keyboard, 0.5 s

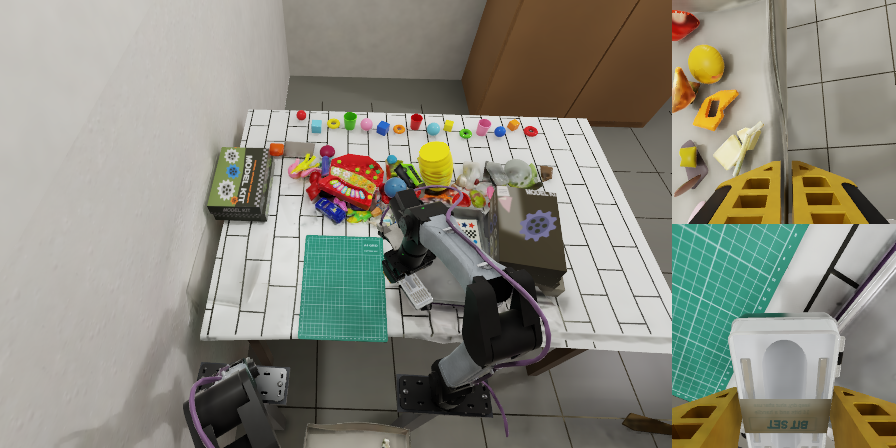R 171 849 427, -4 100 4, 88 1 48, 46. L 29 987 -41, 52 84 15, -8 22 -97, 2. Camera 946, 1 83 55, 100 -1 0

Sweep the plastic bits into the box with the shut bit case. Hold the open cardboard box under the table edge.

R> d53 f1 w48 e19 x46 L> d1 r72 w6 x1
